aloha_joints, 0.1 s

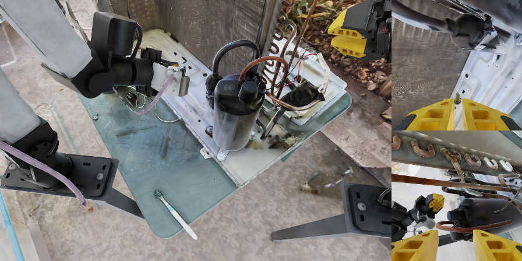R joints -4 85 36 -11 -57 21, 294 -188 395, 33 82 -47, 5 -51 -86, 30. L joints -24 105 16 48 17 81, 280 136 277, 54 -55 -63, -69 14 -71, 5. Camera -89 7 722, 44 12 -89, 13 -99 -7
[-0.419, 1.827, 0.271, 0.833, 0.295, 1.407, 0.06, -0.071, 1.490, 0.632, -0.199, -0.990, 0.358, 0.32]

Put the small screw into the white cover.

[-0.496, 1.699, 0.248, 0.839, 0.282, 1.350, 0.02, -0.003, 1.353, 0.521, -0.065, -0.994, 0.680, 0.32]
